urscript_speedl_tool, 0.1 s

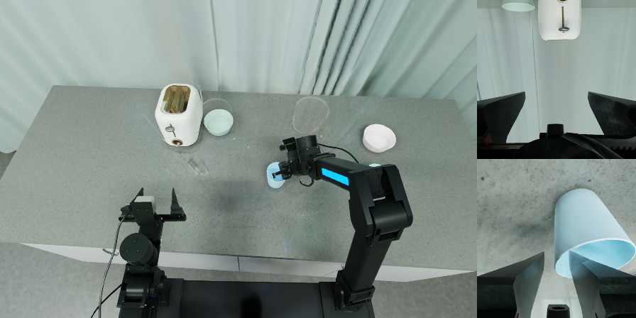R 158 846 435, -27 88 40, -93 -12 -36, 26. L -237 674 278, -1 9 100, -100 -2 -1, 83. Camera 923, -2 87 49, 100 2 0

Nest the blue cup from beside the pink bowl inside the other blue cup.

speedl(in_tool([-0.005, -0.074, -0.100, 0.10, -0.05, 0.20]), a=5) # right
rq_move(150) # right
speedl(in_tool([0.000, 0.000, 0.000, 0.00, 0.00, 0.00]), a=5) # left
rq_move(0) # left
